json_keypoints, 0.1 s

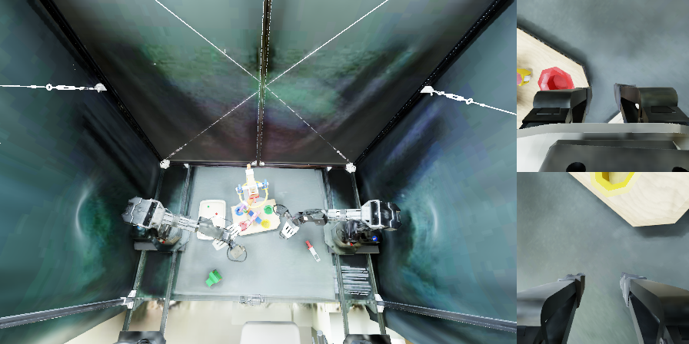R -10 -134 75, -22 41 -89, 68 -59 -44, 31. L -24 129 81, 8 -18 -98, -64 74 -19, 23. Camera -218 19 1240, 44 -2 -90, 1 -100 2
{"right": {"points": [16.4, -182.4, 181.6, -27.7, -118.5, 86.6, 7.1, -148.5, 64.1]}, "left": {"points": [-34.0, 150.6, 198.4, -38.1, 145.2, 76.7, -10.8, 113.6, 84.6]}}

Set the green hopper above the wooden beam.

{"right": {"points": [19.3, -194.8, 175.8, -30.0, -141.8, 76.6, 3.7, -175.9, 55.5]}, "left": {"points": [-38.5, 146.6, 193.6, -46.6, 145.7, 72.0, -15.9, 116.3, 77.7]}}
